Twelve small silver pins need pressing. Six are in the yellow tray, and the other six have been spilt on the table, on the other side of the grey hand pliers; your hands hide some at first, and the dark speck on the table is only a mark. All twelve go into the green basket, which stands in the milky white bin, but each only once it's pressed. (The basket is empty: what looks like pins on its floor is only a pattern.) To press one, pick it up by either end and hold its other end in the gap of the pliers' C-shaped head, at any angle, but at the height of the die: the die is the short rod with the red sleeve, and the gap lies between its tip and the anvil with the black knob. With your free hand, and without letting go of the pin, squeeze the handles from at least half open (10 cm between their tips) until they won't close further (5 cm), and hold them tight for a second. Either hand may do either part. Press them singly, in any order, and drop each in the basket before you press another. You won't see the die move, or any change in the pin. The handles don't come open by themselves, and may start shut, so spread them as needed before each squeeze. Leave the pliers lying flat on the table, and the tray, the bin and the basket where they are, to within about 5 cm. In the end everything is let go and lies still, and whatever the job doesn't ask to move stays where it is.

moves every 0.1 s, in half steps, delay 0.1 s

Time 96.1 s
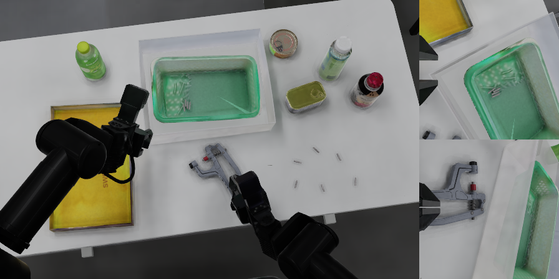C575 R516836316466564569590500544002e592769222 L457815340518590540592499460024e408738255

R500504498 L453508490493506507500
R500504498 L444516483489512507500
R500506498 L424520482489512511500
R500504498 L453510490493506507500
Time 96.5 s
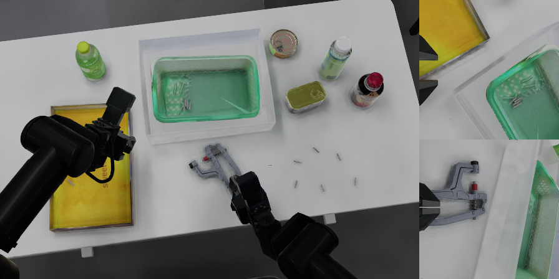C575 R516837316466564569590500544002e592769221 L447818337517593533588501453024e405734255

R500504498 L455510488491506505500
R500506498 L444516483489512507500
R500506498 L422520480489512511500
R500504498 L453510488493508507500
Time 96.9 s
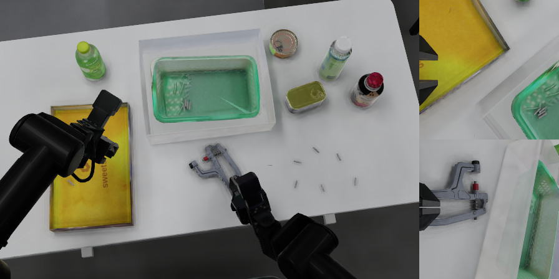C575 R516838316466564569590500544002e592770221 L436822334515596525585501447024e403731255

R498504500 L455512490493508507500
R498506500 L447518485489512507500
R500506498 L436520484489510509500
L453512490493506505500
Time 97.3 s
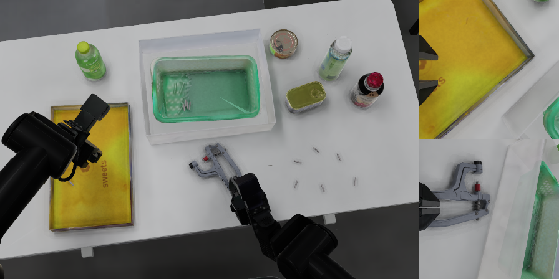C575 R516839315466564569590500544002e591770221 L426825331512598517580501440024e402728256

R500502500 L469516494494504503500
R500504500 L475522493493506505500
L481524493495506505500
R500502500 L488520496496506501500
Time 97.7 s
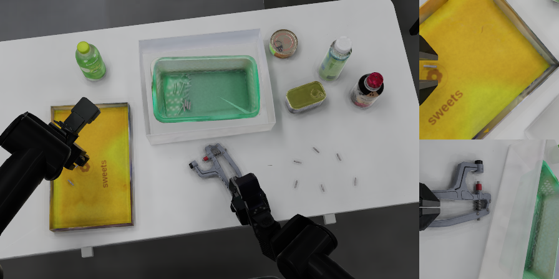C575 R516839315466564569590500544002e591770221 L418829329509599512578501437024e402728256

L490516497496504501500
L492512497
R500502502 L494510497498502502500
L492512497496504501500
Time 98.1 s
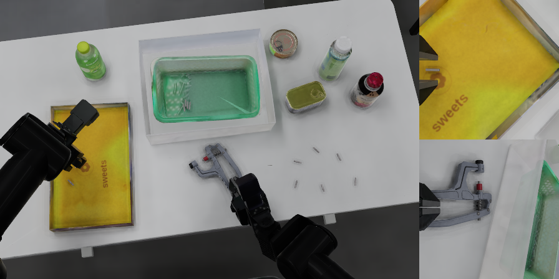C575 R516840315466564569590500544002e591770221 L416831328508599510576501435024e404728257

L494514497
L496510499
L498506498
L501504496
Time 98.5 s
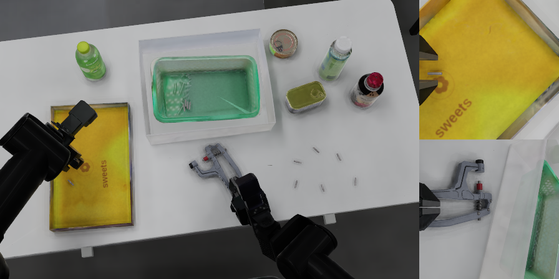C575 R516840315466564569590500544002e591770221 L414833328507599509575500434024e404729258

L502504496
L502504496
L502504496
L502504496
L502502498
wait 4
R502502496500498500540 L504506501498500502491
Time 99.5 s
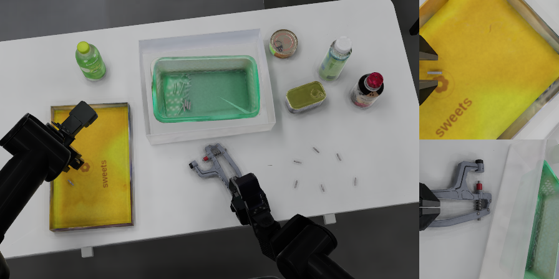C575 R516840315466564569590500544002e591770221 L414833328507599508575500434024e405729258

R507504493500498500540 L506510503498500502491
R509506491500500498540 L509512505500500500493
R507506491498500498531 L509514505
R503502492498500500519 L509520505
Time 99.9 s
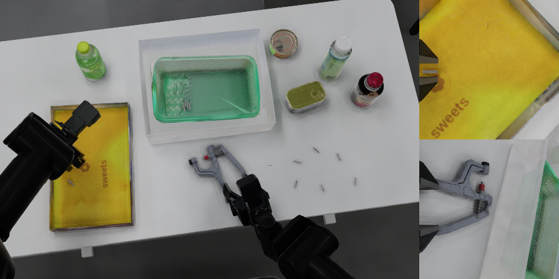C575 R517840315466564569589500545049e592770221 L416835328507599508575500434017e407730259

R502500496500500500509 L509520507500498500500
L506514503
R502494498 L504510502
R502488498 L502508502
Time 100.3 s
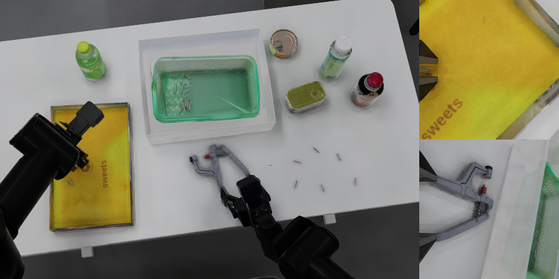C575 R517840314466564569589500545063e592769221 L417839329507599508576500435016e410732261

R502484498 L502508500
R504484501 L502510500
R504486501 L502510502
R502488500 L502508500
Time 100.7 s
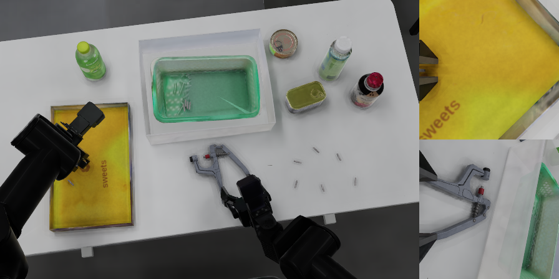C575 R517837314466564568589500545063e593769221 L417840330507599508576500435016e411733261

R502494500 L500504500
hold
hold
hold
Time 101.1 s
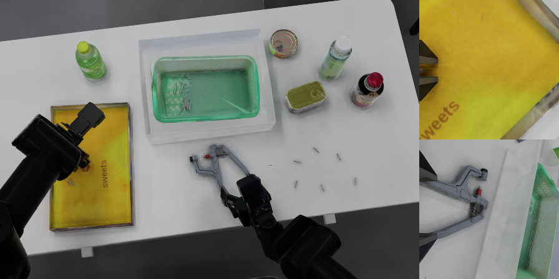C575 R517836314466564569589500545063e594769221 L417841330507599508576500435016e412734261

hold
hold
hold
R500500500500500500540 L500500500500500500494
R500500500500500500540 L500500500500500500494
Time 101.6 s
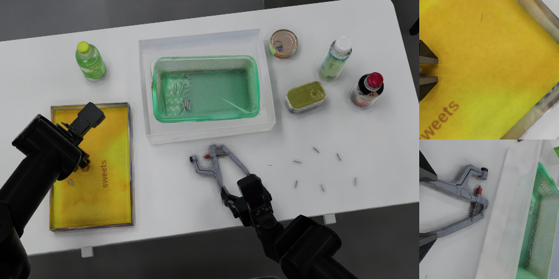C575 R517836314466564569589500545069e594769220 L417841330507599508576500435015e412734261

R500500502500500500532 L500500500500500500492
R499502506500502500513 L500500500500500500493
R497502508 L512472500503500494494
R495504509 L525444497505500491495
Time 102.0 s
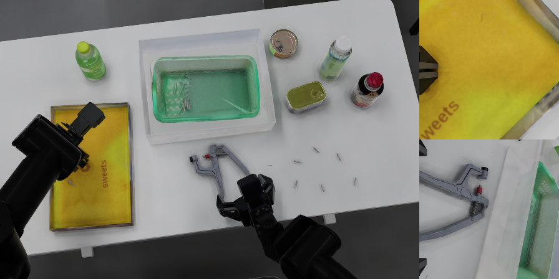C575 R517836314466564569590500544107e593769221 L418841329508599508576499435004e411733261

R497502508 L514450504505498493500
R497500506 L528464506507498489500
R497500508500502500500 L553470499508500481500
R495502507 L563470494509500479504
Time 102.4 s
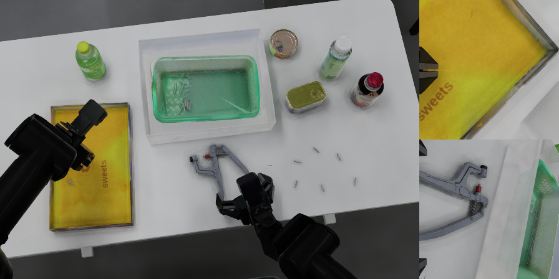C575 R517837315467564569590500544107e592769221 L425832329516598512576495435003e405730257

R497502506 L535484494505498489500
R497502508 L539488495506500487500
R497502510500502500500 L557486495508500481500
R495502509 L567484493509500479500
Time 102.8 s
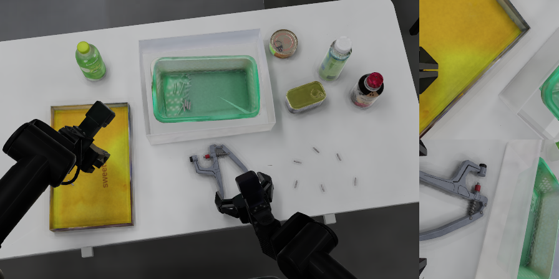C575 R516837316467565569590500543107e591770222 L436829329528595517575490434003e401730254

R497500506 L539490493505500489500
R499500508 L539490493505498489500
R497502510502502500500 L557486495508498483500
R497502510 L570484491509500479500
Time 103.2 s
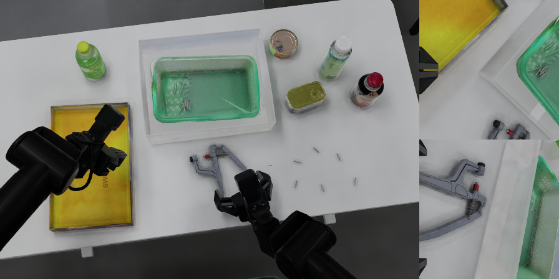C575 R516838317468565569591500542107e590770222 L447826328538590522573485434003e400732251

R497502506 L539492493504500486500e498518482
R497502508 L539492493504500486500e500520482
R495502509500502500500 L559488493507498481500
R495502511 L576488490509500479500
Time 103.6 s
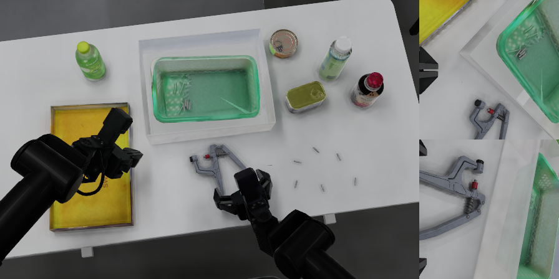C575 R516839319469564570591500541107e589770223 L458823327549583526571479433003e399735247

R495500507 L545494494506500487500
R497502508500502500500 L547500498506500487500
R495502509 L562500506508500481500
R494502513 L576504504507500479500
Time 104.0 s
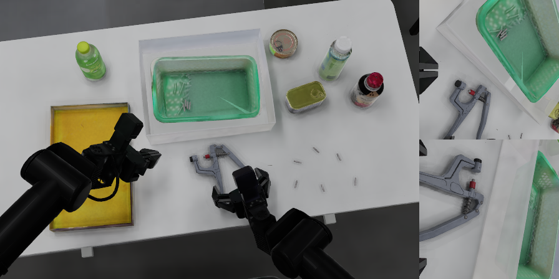C575 R515839320469565570592500540107e588771224 L470821327559575531568475431003e401739245

R497502510 L545506498504500488500
R497502510500502500500 L543512508504500486500
R497502510 L554520519507498481500
R496502512502504500500 L564526516507500481500
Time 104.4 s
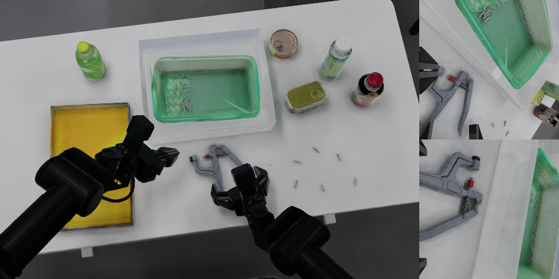C575 R515840321470565570592500539107e586771225 L481823329567566534565470430003e405744246

R497502510 L543520508504500486500
R495502505 L531518510503500490500
R497500508 L527518513503500490500
R497500508 L529518512503500490500
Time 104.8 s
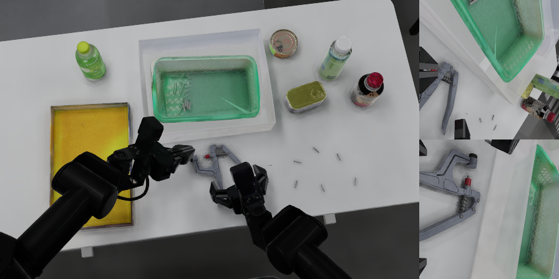C575 R514840322471565571593500538107e585771225 L490827332573558536561466429003e413750247

R497500508 L523516509503498494500
R497500506 L519512508501498494500
R498500504 L515508508
R496500503 L511508507502500496500
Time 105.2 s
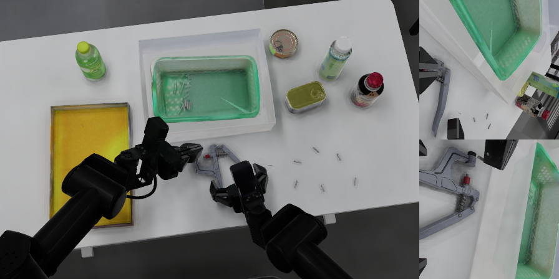C575 R514841323471565571593500538107e584771226 L494829333576553537560464428003e418753248

R496498503500502502500 L511506505
R496498503 L511508505501500496500
R498500504e505498511 L513506506501500494500
Re506496513 L507504505
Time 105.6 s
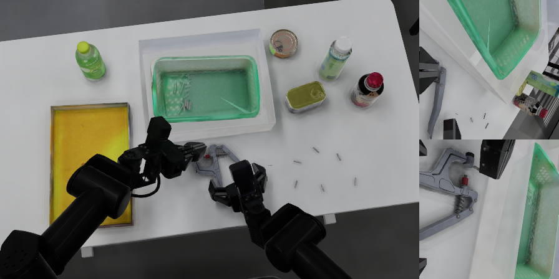C575 R514840324471564571593501537107e584772226 L496831335578551538559464428003e422754249

hold
hold
hold
hold
hold
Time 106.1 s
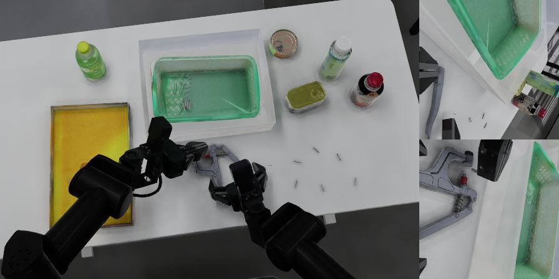C575 R514840324471564571593500537107e584771227 L497831335578550538558463428003e423755249

hold
hold
hold
R502504500 L498510500
R502508498 L498516500
